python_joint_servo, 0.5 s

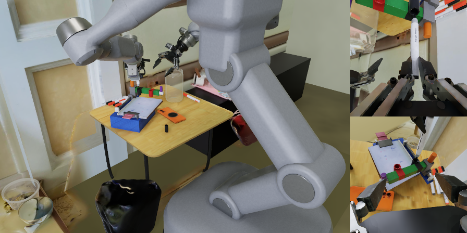R joints -33 43 -14 80 10 9 -53, 487 -101 212, 16 76 -63, 96 3 29, 87. L joints 17 -45 52 -101 117 -18 15, 523 16 236, 61 -54 -58, 65 76 -3, 12. Camera -568 827 713, 62 -62 -48, -70 -71 0
right.servo_j([-0.581, 0.759, -0.253, 1.398, 0.168, 0.151, -0.933])
right.gripper.move(0.087)
left.servo_j([0.291, -0.786, 0.903, -1.759, 2.049, -0.305, 0.269])
left.gripper.move(0.012)

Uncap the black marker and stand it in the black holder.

right.servo_j([-0.608, 0.768, -0.252, 1.384, 0.097, 0.148, -0.818])
right.gripper.move(0.088)
left.gripper.move(0.000)
